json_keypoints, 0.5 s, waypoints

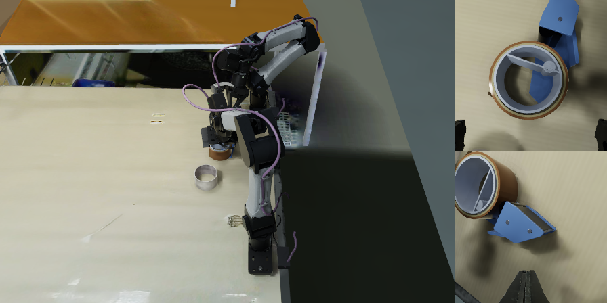R 103 -208 110, 22 48 -85, 32 -86 -40, 0. L 133 -34 110, 9 -50 -86, -98 -20 1, 89. Camera 64 978 1099, 3 -70 -72, -100 -4 0
{"right": {"points": [76.5, -266.5, 211.5, 99.6, -199.9, 113.9, 106.1, -217.0, 105.8]}, "left": {"points": [122.6, 25.8, 213.2, 80.2, -45.0, 110.5, 186.7, -23.7, 109.3]}}

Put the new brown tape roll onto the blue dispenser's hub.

{"right": {"points": [79.0, -259.8, 232.6, 104.1, -180.6, 145.4, 112.0, -196.2, 135.8]}, "left": {"points": [123.4, 29.3, 227.5, 81.3, -46.0, 127.7, 188.9, -25.5, 127.0]}}
